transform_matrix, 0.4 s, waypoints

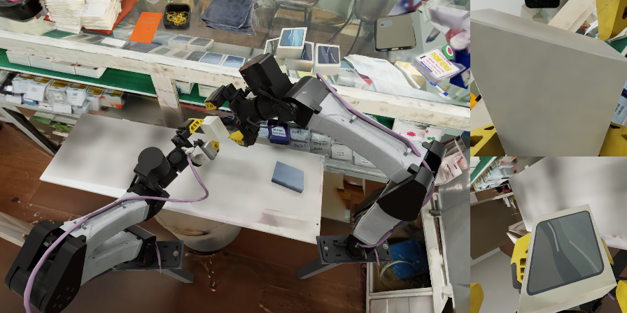R 267 68 315, 26 70 -67, -40 -55 -73, 93. L 279 112 255, 74 -67 7, -43 -54 -73, 62. Camera -141 41 849, 50 0 -87, -3 -100 -1
right matrix: 0.881 -0.397 0.259 0.267 -0.455 -0.553 0.698 0.068 -0.134 -0.732 -0.668 0.315; gripper: 0.093
left matrix: -0.528 -0.425 0.735 0.279 -0.506 -0.539 -0.674 0.112 0.683 -0.727 0.069 0.255; gripper: 0.062

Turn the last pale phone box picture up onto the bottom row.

right matrix: 0.880 -0.410 0.241 0.265 -0.452 -0.562 0.693 0.075 -0.148 -0.719 -0.679 0.299; gripper: 0.094
left matrix: -0.563 -0.401 0.723 0.277 -0.480 -0.553 -0.681 0.109 0.673 -0.730 0.119 0.268; gripper: 0.044
